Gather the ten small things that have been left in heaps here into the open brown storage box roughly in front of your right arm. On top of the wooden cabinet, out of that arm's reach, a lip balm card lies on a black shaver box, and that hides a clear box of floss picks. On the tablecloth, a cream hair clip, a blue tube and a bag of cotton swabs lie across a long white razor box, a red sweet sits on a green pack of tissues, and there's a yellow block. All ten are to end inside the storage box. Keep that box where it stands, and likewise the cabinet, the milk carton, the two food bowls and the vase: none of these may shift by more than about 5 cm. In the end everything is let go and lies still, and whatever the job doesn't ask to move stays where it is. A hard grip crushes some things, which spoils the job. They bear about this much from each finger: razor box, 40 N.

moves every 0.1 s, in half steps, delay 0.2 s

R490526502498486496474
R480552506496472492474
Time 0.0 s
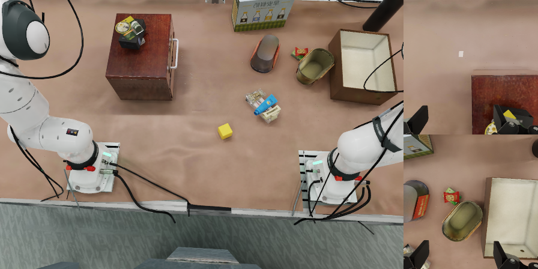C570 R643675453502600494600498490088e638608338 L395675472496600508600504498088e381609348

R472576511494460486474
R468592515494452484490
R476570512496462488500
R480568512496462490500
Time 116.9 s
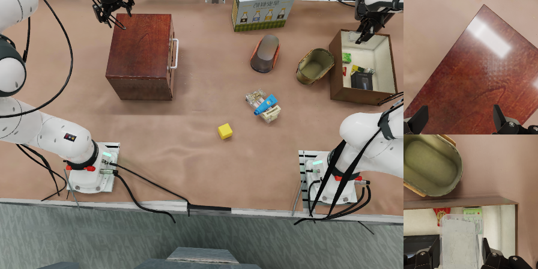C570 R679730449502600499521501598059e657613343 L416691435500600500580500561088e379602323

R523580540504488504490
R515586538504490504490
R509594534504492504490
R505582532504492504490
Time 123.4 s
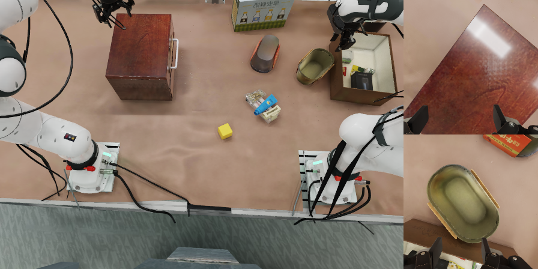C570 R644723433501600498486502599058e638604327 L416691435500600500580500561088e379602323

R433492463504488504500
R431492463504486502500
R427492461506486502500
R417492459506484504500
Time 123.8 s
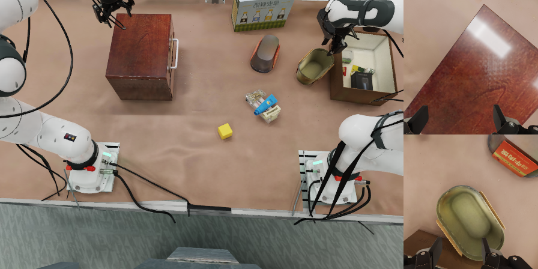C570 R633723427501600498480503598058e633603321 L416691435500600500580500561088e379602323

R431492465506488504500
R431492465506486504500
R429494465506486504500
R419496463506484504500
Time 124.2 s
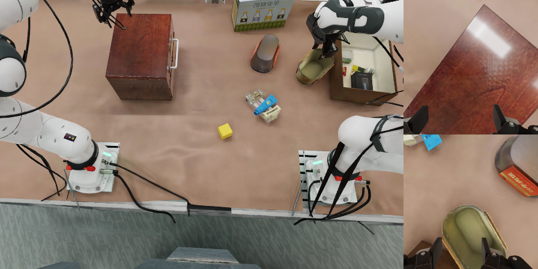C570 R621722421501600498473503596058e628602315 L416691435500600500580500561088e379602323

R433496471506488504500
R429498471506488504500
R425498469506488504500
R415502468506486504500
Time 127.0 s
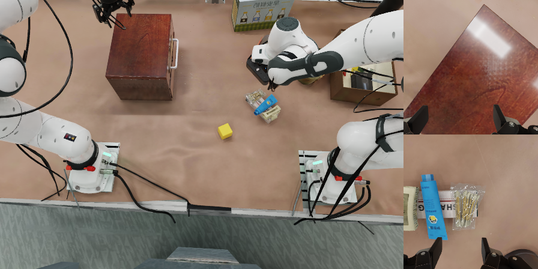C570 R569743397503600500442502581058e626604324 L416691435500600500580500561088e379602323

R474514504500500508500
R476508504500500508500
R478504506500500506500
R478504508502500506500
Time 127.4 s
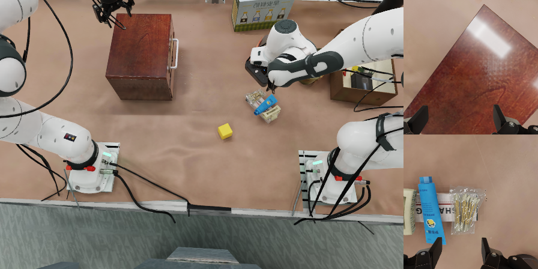C570 R568745396503600499441502581058e626605326 L416691435500600500580500561088e379602323

R478504508502500506500
R480504506500500506500
R486502504
R492502504
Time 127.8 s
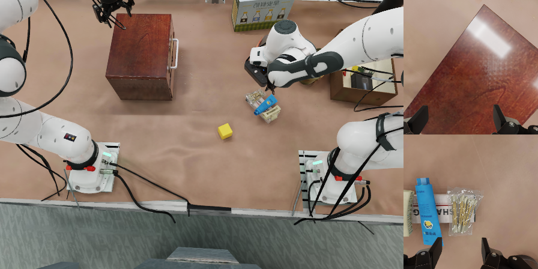C570 R567745397501600501441500581058e627605327 L416691435500600500580500561088e379602323

R496500504
hold
hold
hold
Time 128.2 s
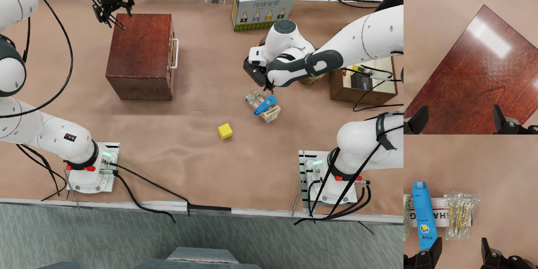C570 R565746397500600500441500581058e627605329 L416691435500600500580500561088e379602323

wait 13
R508520492500508500500
R514540484500514500500
R512540482500514500500
R502552482498510502500
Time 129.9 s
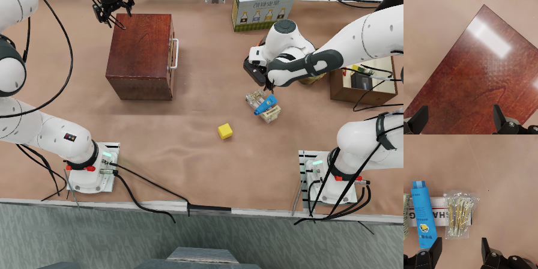C570 R567747397501600501443500582058e627606330 L416691435500600500580500561088e379602323

R494552488498506504500
R490554492496504504500
R488552492496504506500
R488546492494504506500
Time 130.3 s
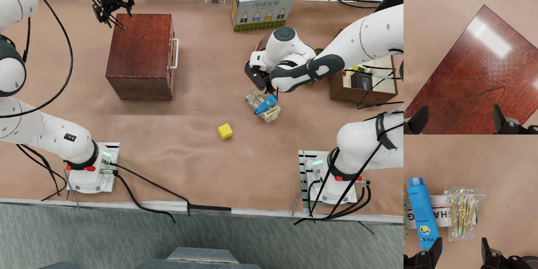C570 R568752396502600502445499584058e628607333 L416691435500600500580500561088e379602323

R488538492496502504500
R488532494
R486524496
R486522496
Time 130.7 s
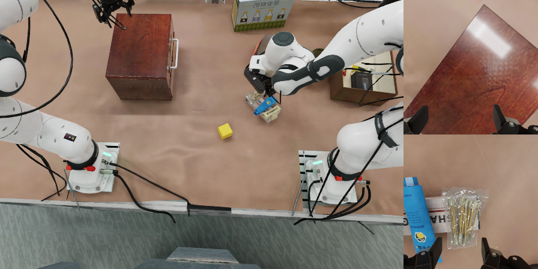C570 R569758395502600501445500584058e629609339 L416691435500600500580500561088e379602323

R486524498496504504500
R486522500496504504500
R486518500496502504500
R484514500496502504500
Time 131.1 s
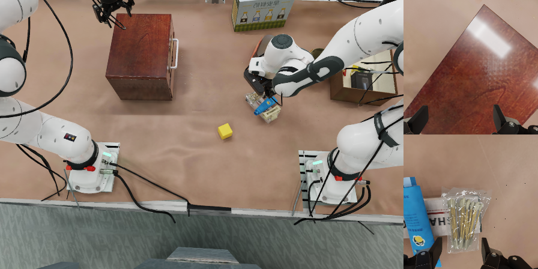C570 R569760395502600501446500584058e629610341 L416691435500600500580500561088e379602323

R484512500
R486510498
R488510498
R488508498
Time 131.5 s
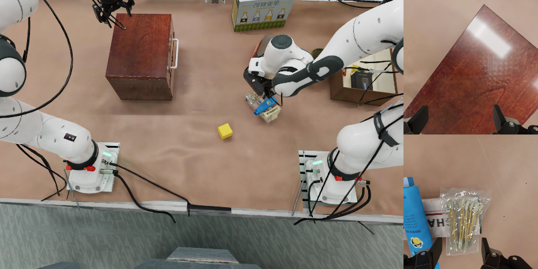C570 R568760395501600501446500584058e629610342 L416691435500600500580500561088e379602323

R492506500
R496504500
hold
hold
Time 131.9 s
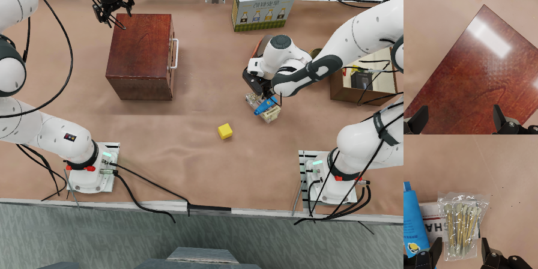C570 R567762395500600499446500584058e629611344 L416691435500600500580500561088e379602323

hold
hold
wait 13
R502498500502500500460
R502498500502500500460
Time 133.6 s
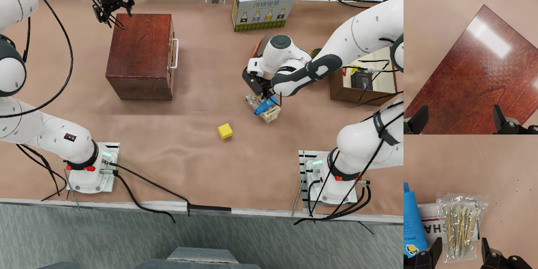C570 R567762395500600499446501584058e629612344 L416691435500600500580500561088e379602323

R502498500502500500460
R502500498500500500460
R502500496500500500460
R502500496500500500460
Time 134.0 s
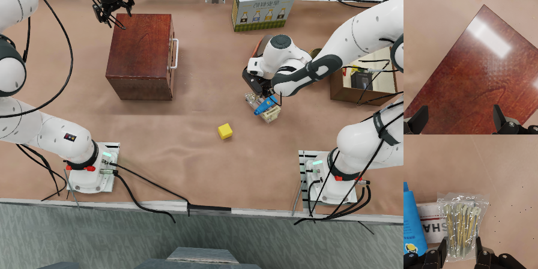C570 R567761395500600500446500584041e629611344 L416691435500600500580500561088e379602323

R502500498500500500460
hold
hold
hold
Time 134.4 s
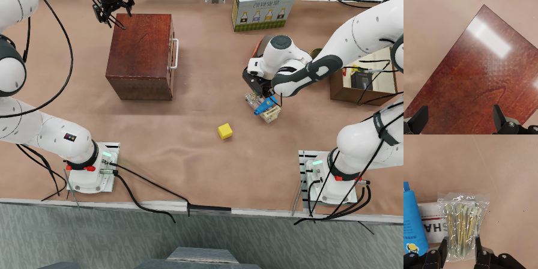C570 R567761395500600500446500584040e629611343 L416691435500600500580500561088e379602323

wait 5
R502468500
R504436502500504500490
R530400511500508500490
R562376521500510496490
R601378532502512494490
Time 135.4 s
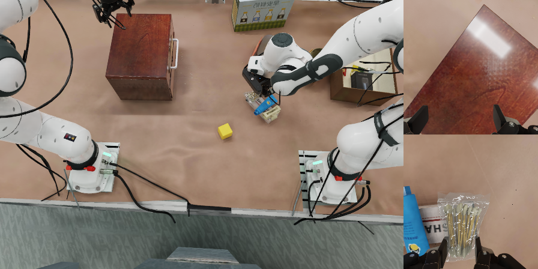C570 R566756395497600499449499586040e628609337 L416691435500600500580500561088e379602323

R625388540504512492490
R621412536504510492490
R607434530502510496490
R590450526498508500490
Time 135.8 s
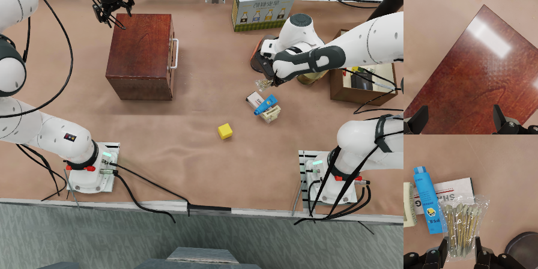C570 R581739402500600501456499590040e625603318 L416691435500600500580500561088e379602323

R560468517496504502490
R558472519494504504490
R560472521494506506490
R570468527494506506490
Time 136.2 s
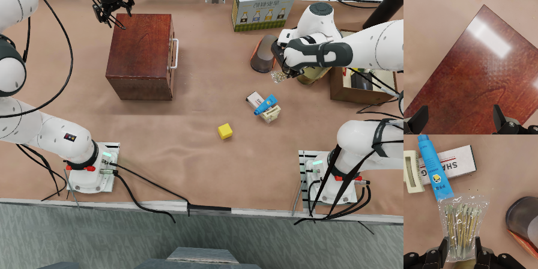C570 R594733406502600502462499592040e623603309 L416691435500600500580500561088e379602323

R554472523496504506490
R556472523496504504490
R558472525494504504490
R569468529494504504490
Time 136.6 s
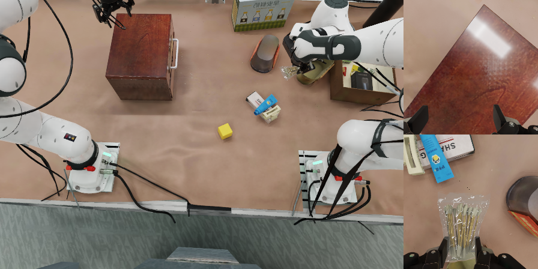C570 R605731410502600502467498594040e624602308 L416691435500600500580500561088e379602323

R554472527494502504490
R561472531496502504490
R565474533494504504490
R577474537494504504490
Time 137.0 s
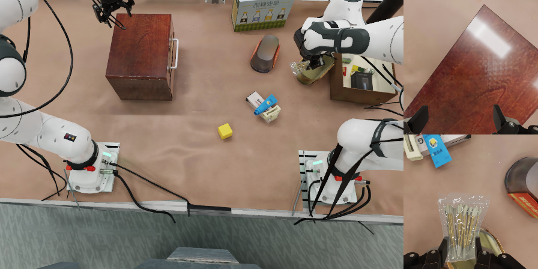C570 R616727414501600502472498596040e625602309 L416691435500600500580500561088e379602323

R563478531494502502490
R565480533494500502490
R567484535494502504490
R577486541494502504490
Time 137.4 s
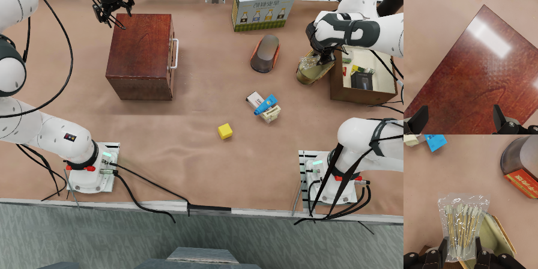C570 R626724417502600503477497597040e627602309 L416691435500600500580500561088e379602323

R563492535492500504490
R565496539492502506490
R569498543490502506490
R579498547492504506490
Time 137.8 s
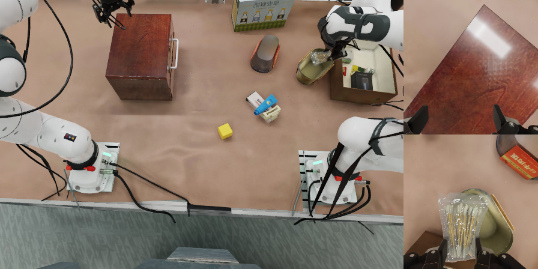C570 R637722420503600504481497598040e629602311 L416691435500600500580500561088e379602323

R565500541492500506490
R569502543492502506490
R571504543490502506490
R581502547492504506490
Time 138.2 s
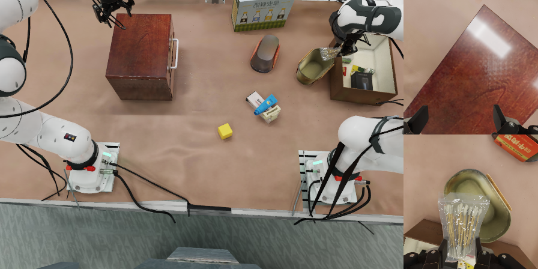C570 R649720425503600504486497599040e632602315 L416691435500600500580500561088e379602323

R567504541492502506490
R571506541492502506490
R577508543492502506490
R587508544492502506490
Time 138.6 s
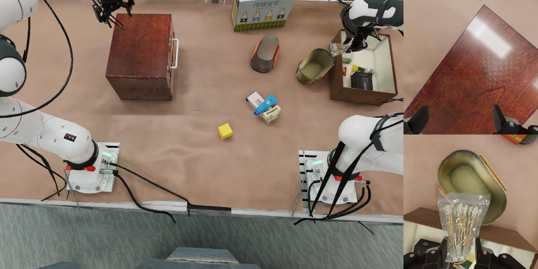C570 R658719429502600504491497600040e636602319 L416691435500600500580500561088e379602323

R571510539492502506490
R575514541492502506490
R579516543492502506490
R589516546492504506490
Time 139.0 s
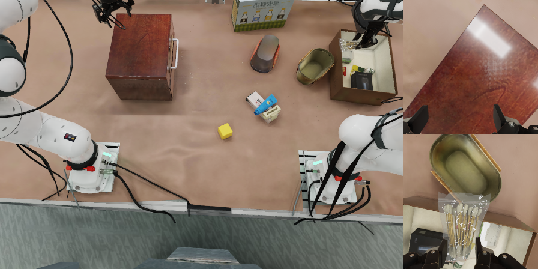C570 R669718433502600504495496600041e641603324 L416691435500600500580500561088e379602323

R575516539492502506490
R579522541492502506490
R583526541492502504490
R593526542492504504490
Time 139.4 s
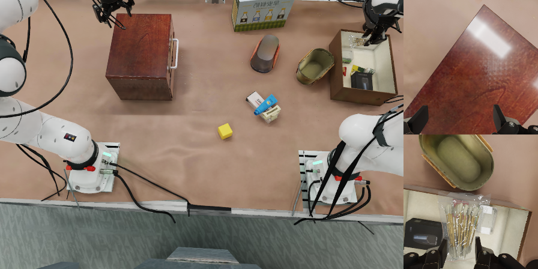C570 R679718437502600504500496600040e646605329 L416691435500600500580500561088e379602323

R577526537492502504490
R579532537492504506490
R583540539492504506490
R591544540492504504490
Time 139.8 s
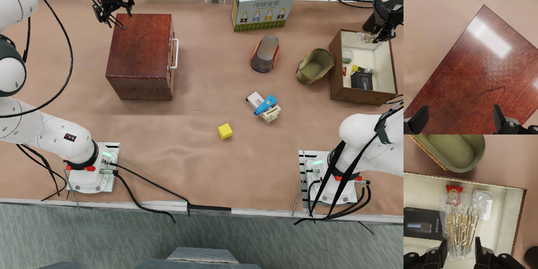C570 R690719441502600504504496600040e652607334 L416691435500600500580500561088e379602323

R577542535492502504490
R575556533492504504490
R573568533492504504490
R577578535492506504490
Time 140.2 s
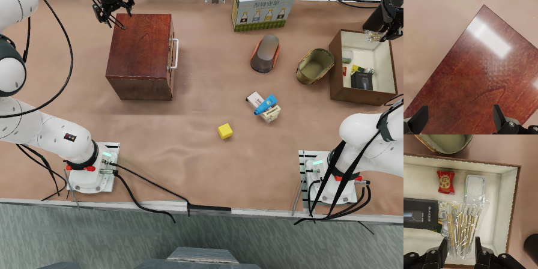C570 R701722445502600504508496600040e658611340 L416691435500600500580500561088e379602323

R563570529492506504490
R550584525494506504490
R536598521494506502490
R530612519496506502490
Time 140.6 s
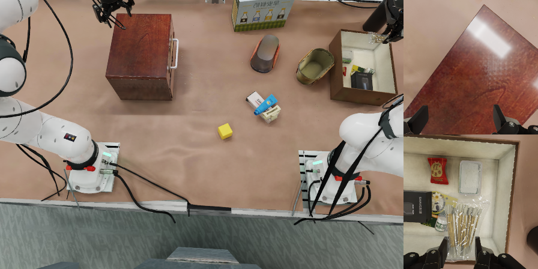C570 R709729448501600502512498599040e663616345 L416691435500600500580500561088e379602323

R524596516496504502490
R518602514
R516604512
R514610510
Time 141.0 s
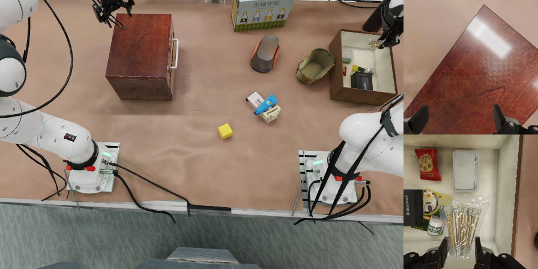C570 R711740449500600502515498599040e667620350 L416691435500600500580500561088e379602323

R512598508
R510596506
R510586506
R510580506
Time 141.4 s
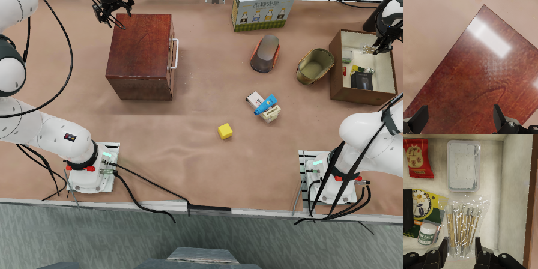C570 R711751449499600502515498599040e670625353 L416691435500600500580500561088e379602323

R510572506
R510566506
R510560506
R510556506
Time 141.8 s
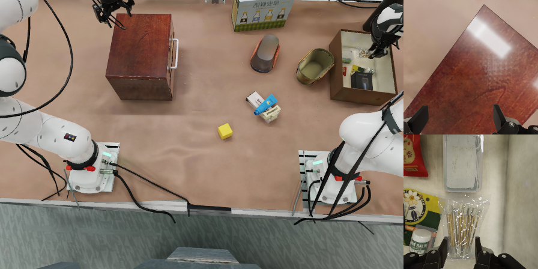C570 R711758449499600502515498599040e672627356 L416691435500600500580500561088e379602323

R510550506
R508550504494498498490
R506552500
R506556498
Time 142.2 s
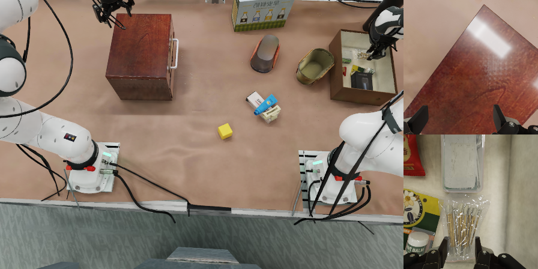C570 R711760449499600502515498599040e672629357 L416691435500600500580500561088e379602323

R506556496
R504554496
R504552496
R504552496
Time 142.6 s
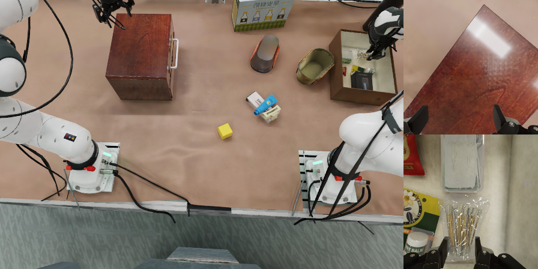C570 R711761449499600502515498599040e672629357 L416691435500600500580500561088e379602323

R504552496
R504550496
R504546498
R502538500
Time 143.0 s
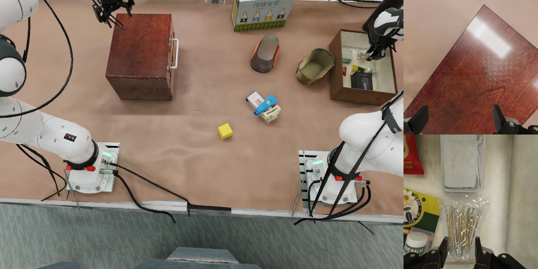C570 R712762449500600502515498599040e672630357 L416691435500600500580500561088e379602323

R500528500
R500522502
R502510504
R506496506
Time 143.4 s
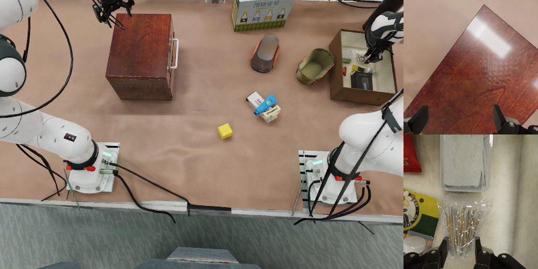C570 R711768448500600500514500599040e673632359 L416691435500600500580500561088e379602323

R504496502
R504496500
R502496498
R500496498
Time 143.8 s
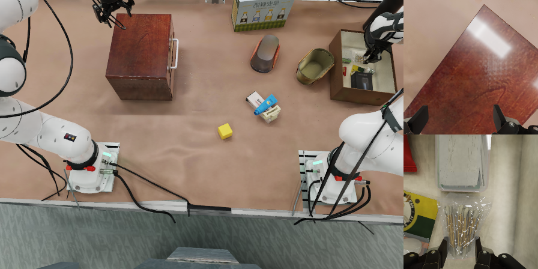C570 R712768449500600500514500599040e674633360 L416691435500600500580500561088e379602323

R500496498
R500496498
R498496498
R498496496
R498496496
R498496496
R498496498
R498496498
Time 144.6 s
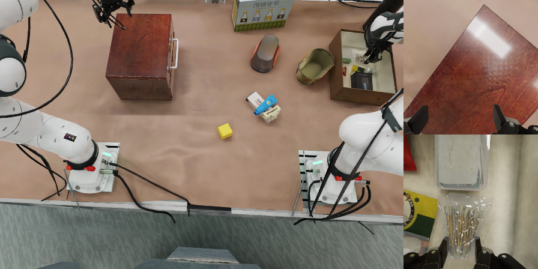C570 R712768449500600500514500599040e674633360 L416691435500600500580500561088e379602323

hold
R498496498500500500514
R498496498500500500514
R498496498500500500514
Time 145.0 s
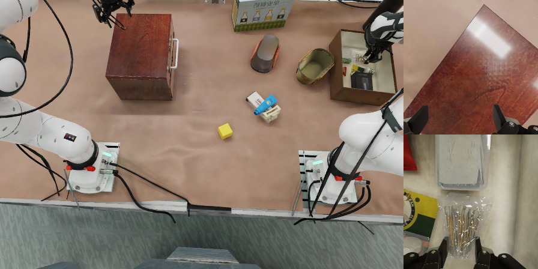C570 R712768449500600500514500599042e674633360 L416691435500600500580500561088e379602323

R498496498500500500510
R498498498
hold
hold
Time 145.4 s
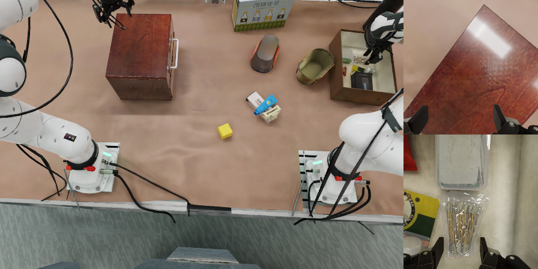C570 R712767449500600500514500599054e673632360 L416691435500600500580500561088e379602323

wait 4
R500474498
R500450498
R498414498
R498388498
R496372498502500502508
R496368496502502504508
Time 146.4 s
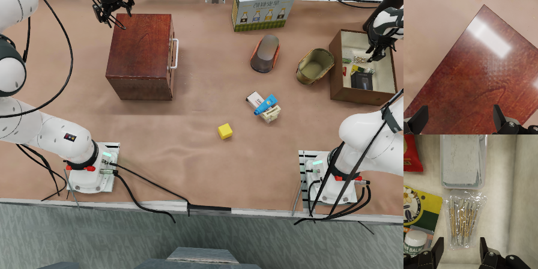C570 R712758449501600499514501599054e671629357 L416691435500600500580500561088e379602323

R494372496504502506508
R494376498504502506500
R496418500504500506500
R496458502504498506500
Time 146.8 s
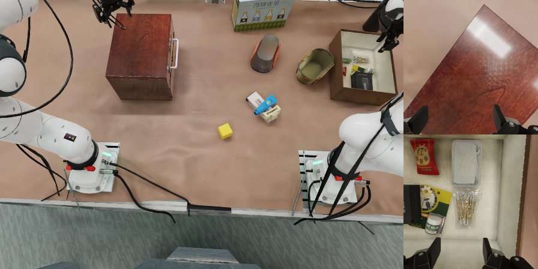C570 R712737449503600498515501599062e667621351 L416691435500600500580500561088e379602323

R496490506504498508500
R496510508502498508500
R498512508502500508500
R498512510504500508500
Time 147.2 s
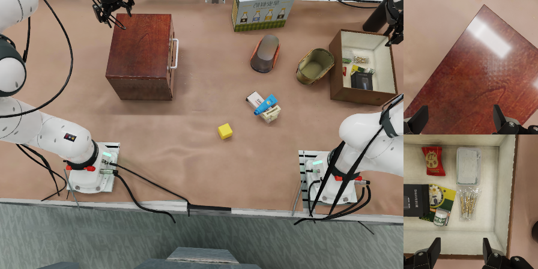C570 R712731448504600498515501599062e664618348 L416691435500600500580500561088e379602323

R500510510504500508500
R502508510502500506500
R504504510
R502500512
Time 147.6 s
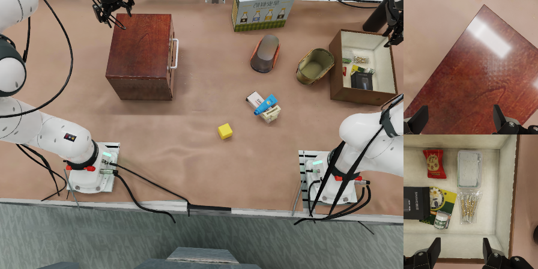C570 R711732447500600499515501599062e665618348 L416691435500600500580500561088e379602323

R500498512
R500498508
hold
hold
